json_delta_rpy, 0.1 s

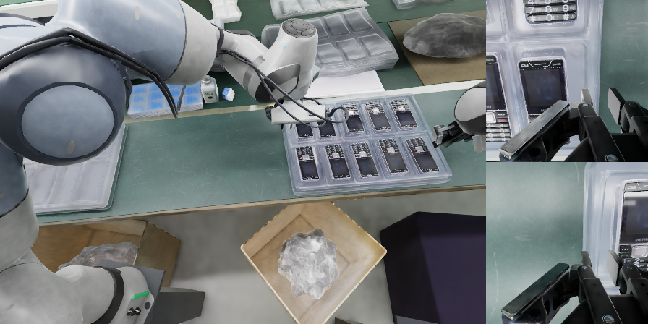R 541 -440 59, 9 2 -100, -22 97 0, 24. L 559 12 57, 5 1 -100, -21 98 0, 25. Camera 74 13 705, 45 16 -88, 17 -98 -9

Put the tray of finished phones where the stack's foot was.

{"right": {"grip": 0.28}, "left": {"position": {"x": 0.3, "y": 0.0, "z": -0.1}, "grip": 0.27}}
